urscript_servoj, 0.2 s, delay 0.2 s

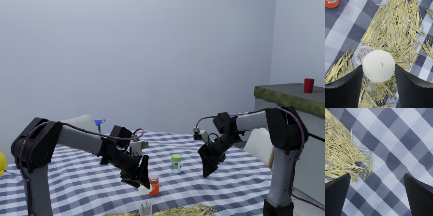R joints 14 86 65 -36 -27 -34, 331 -230 123, 36 55 -75, 83 -56 -2, 83. L joints -45 88 60 -14 16 -10, 249 44 124, 32 -70 -64, -73 -61 31, 49. Camera -832 165 676, 96 -17 -23, -18 -98 0
servoj([0.2390, 1.5079, 1.1377, -0.6346, -0.4657, -0.5919]) # right
rq_move(13) # right
servoj([-0.7910, 1.5298, 1.0388, -0.2367, 0.2735, -0.1790]) # left
rq_move(112) # left

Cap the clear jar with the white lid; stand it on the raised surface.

servoj([0.2345, 1.5123, 1.1448, -0.6313, -0.4647, -0.5983]) # right
servoj([-0.8589, 1.5199, 1.0091, -0.2542, 0.0892, -0.0572]) # left
rq_move(237) # left
